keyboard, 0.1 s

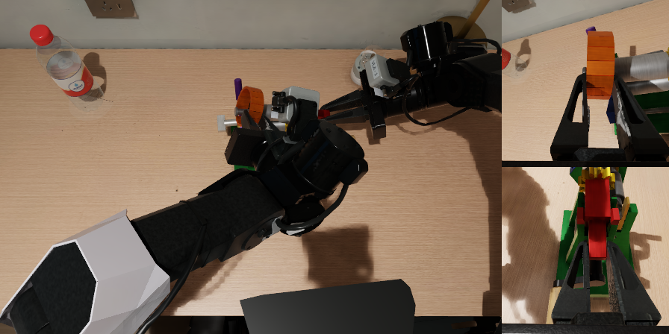R 128 550 312, -94 33 -8, -9 -2 100, 14. L 5 488 269, -26 41 87, 90 42 7, 20. Camera 683, 0 93 37, 100 0 0

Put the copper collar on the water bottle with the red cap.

R> x6 L> a3 r1 x1
